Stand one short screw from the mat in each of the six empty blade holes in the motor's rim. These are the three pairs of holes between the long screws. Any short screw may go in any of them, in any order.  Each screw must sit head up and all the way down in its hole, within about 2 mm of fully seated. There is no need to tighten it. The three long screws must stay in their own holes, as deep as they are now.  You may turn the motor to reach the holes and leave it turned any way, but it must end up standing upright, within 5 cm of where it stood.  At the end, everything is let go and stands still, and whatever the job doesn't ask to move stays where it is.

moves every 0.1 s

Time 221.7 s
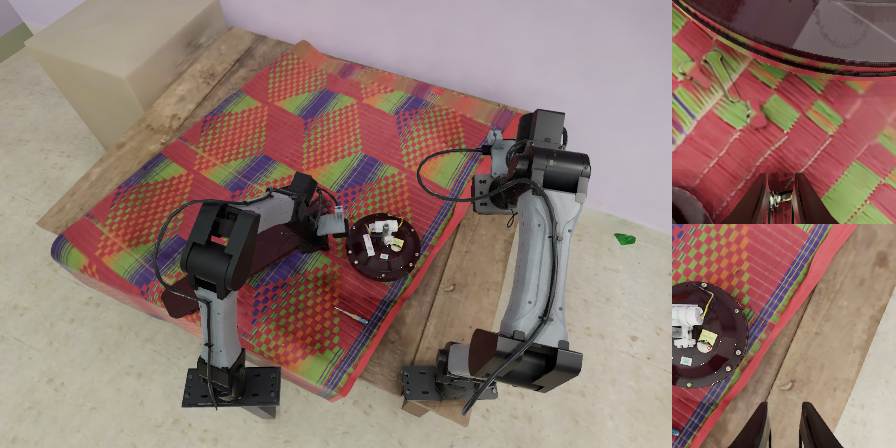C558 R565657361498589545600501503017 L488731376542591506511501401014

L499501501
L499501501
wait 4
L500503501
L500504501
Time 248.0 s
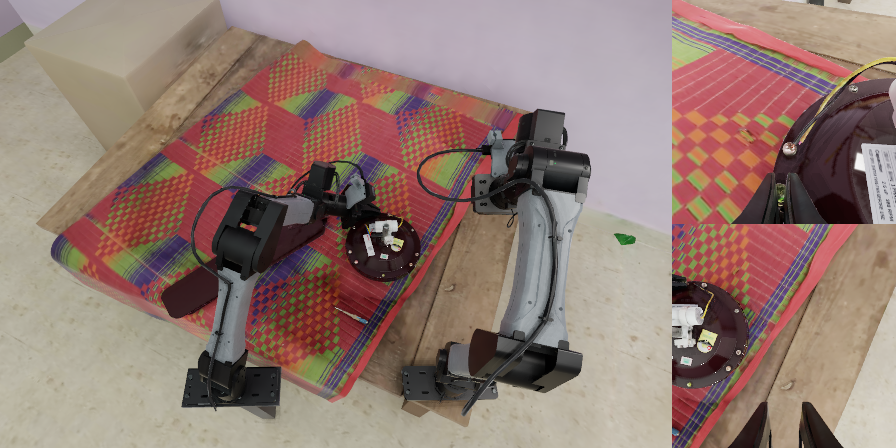C558 R565657361498589545600501503017 L523717395591540509509503400007

L499506499
L499506499
L499507499
L499508499
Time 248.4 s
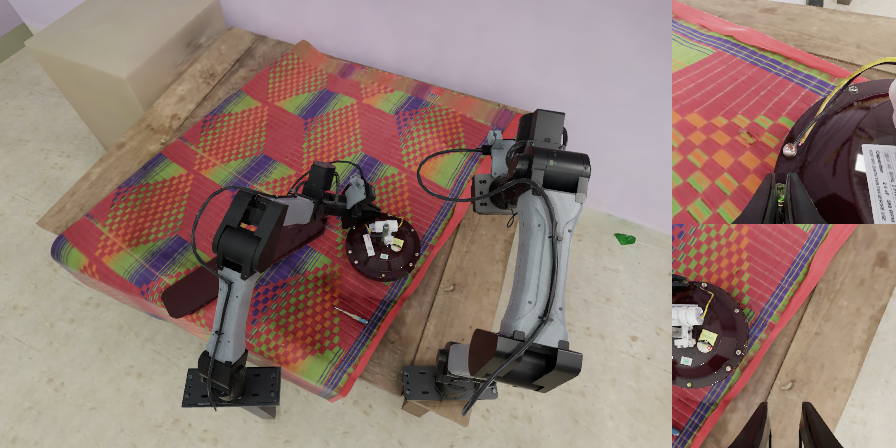C558 R565657361498589545600501503017 L524717395591539509509504400007

L499508499
L499508499
L498508499
L498508499
L498508499
L498508499
L498508499
L498508499
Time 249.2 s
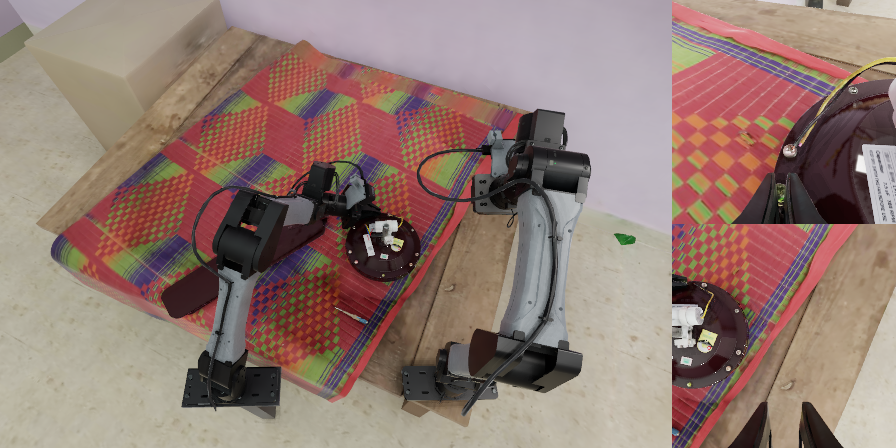C558 R565657361498589545600501503017 L524717395592539509508504400007

L498508499
L499507499
L500500500500500500500
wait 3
L501482502504500498500
L501463503508500497500
L501464503507500497500
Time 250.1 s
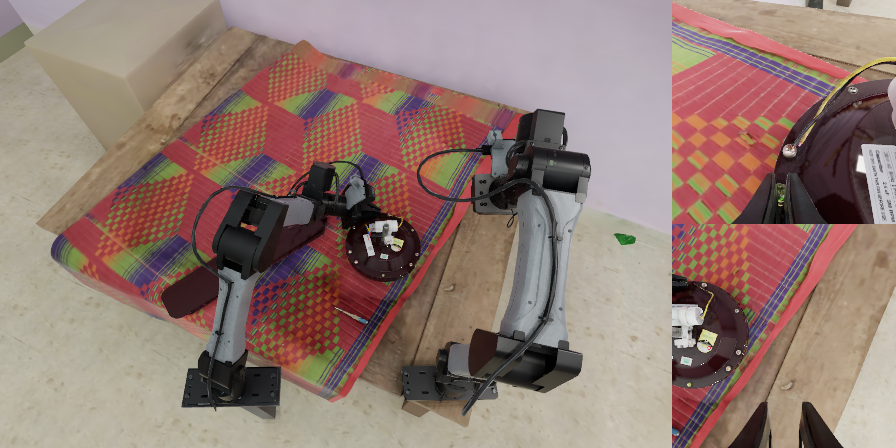C558 R565657361498589545600501503017 L524717395592539509508504400007

L501465503507500497500
L501463503507500497500
L500460502507500497500
L500468502506500497500
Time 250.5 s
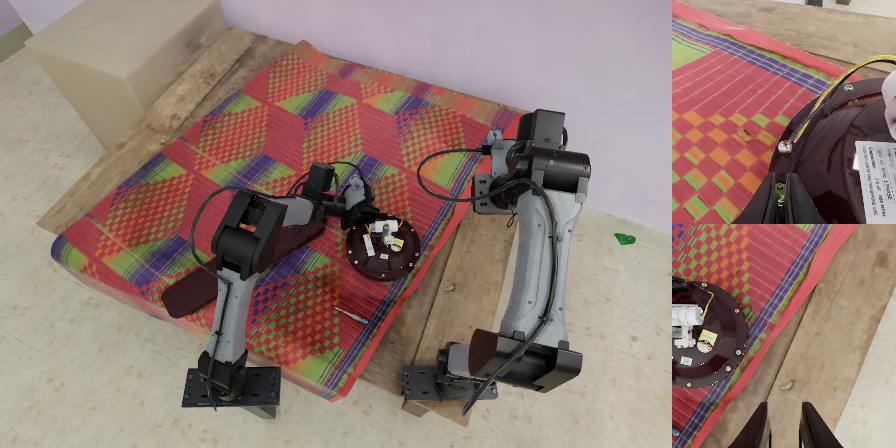C558 R565657361498589545600501503017 L523717394591539509508503400007

L501474503506500497500
L502478503505500497500
L502482503504500498500
L502484503503501498500
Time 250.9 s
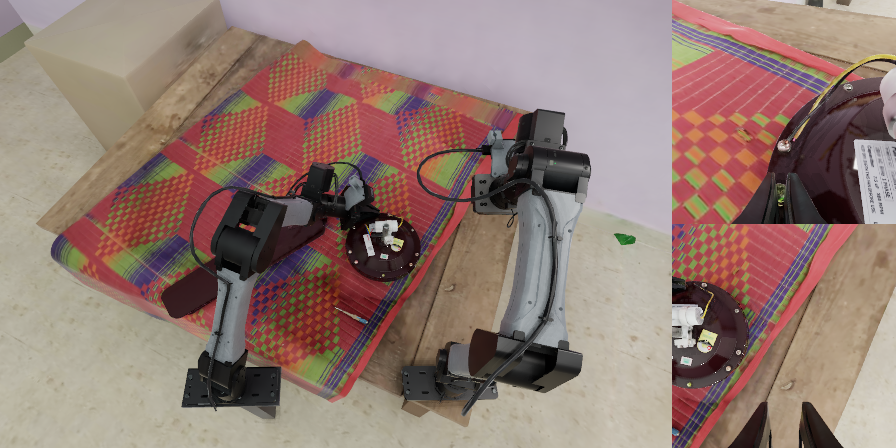C558 R565657361498589545600501503017 L523717394592539509508504400007

L502487503503501499500
L502490502502500499500
L502492502
L501495502501500499500
L501496502
L501496502
L501496502
L501496502
L501496502
L501496502
L501496502
L501496501
L501496501
L501496501
L501496501
L501496501
L501496501
L501496501
L501496501
L501496501
L501496501
L501496501
L501496501
L501496501
L501496501
L501496501
L501496501
L501497501
L501496501
L501497501
L502478502504501498500
L502460503508501496500
L504455506508501496500
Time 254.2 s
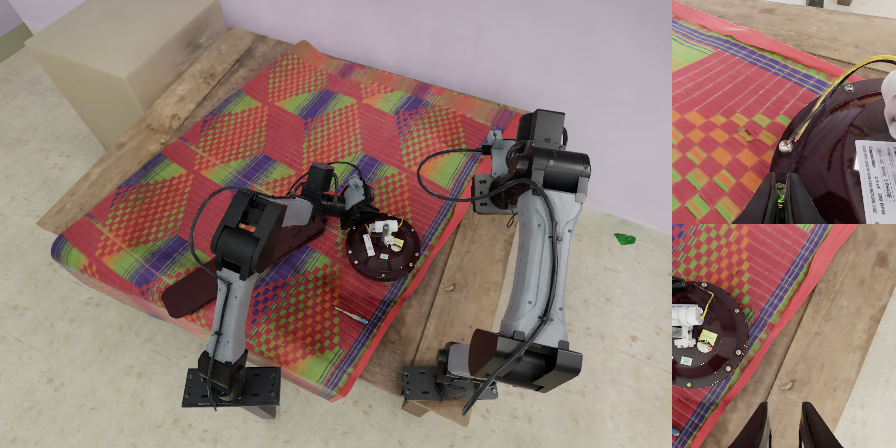C558 R565657361498589545600501503017 L523716394592539510509504400007

L505450508508501497500
L504467506505501498500
L503483503503501498500
L501495499502501499500
